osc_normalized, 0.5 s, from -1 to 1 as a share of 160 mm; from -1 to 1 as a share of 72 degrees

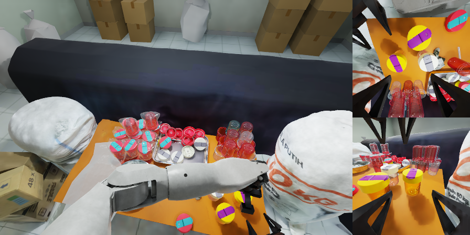R 285 -305 110, 95 30 -10, 30 -95 0, 89. L 378 -215 217, 0 2 -100, 20 98 2, 89. Base. Camera 158 60 965, 66 1 -75, 0 -100 0

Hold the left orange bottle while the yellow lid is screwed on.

[0.003, -0.003, 0.005, -0.001, 0.000, 0.000, -1.00, -0.015, 0.046, 0.030, 0.002, 0.002, 0.032, -1.00, 0.000, 0.000, 0.000]
